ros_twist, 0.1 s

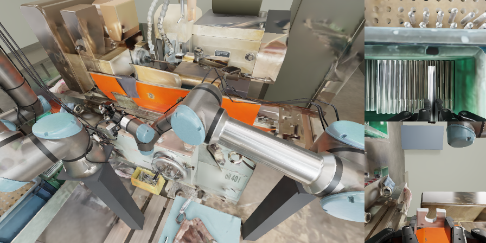R 288 467 340, 54 84 0, 0 0 100, 46. L 123 864 162, 0 0 -100, 29 96 0, 11. Camera -330 1 887, 70 8 -71, 8 -100 -4

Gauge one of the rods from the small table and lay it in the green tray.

right_twist: {linear: {x: 0.000, y: 0.000, z: 0.000}, angular: {x: 0.00, y: 0.00, z: 0.00}}
right_gripper: {position: 0.005}
left_twist: {linear: {x: 0.001, y: 0.002, z: -0.055}, angular: {x: 0.00, y: 0.00, z: 0.00}}
left_gripper: {position: 0.000}
